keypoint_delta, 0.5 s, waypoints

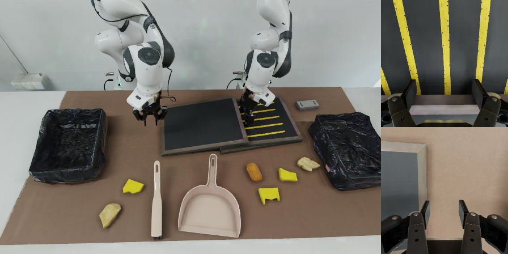R -171 752 588, -12 99 -1, -98 -12 -14, 44. L 260 843 683, -6 100 -2, 10 -1 -100, 80. Camera 889, 0 80 60, 100 0 0

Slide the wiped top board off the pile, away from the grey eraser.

R500500500495500500504501501 L417502489492501506494499497
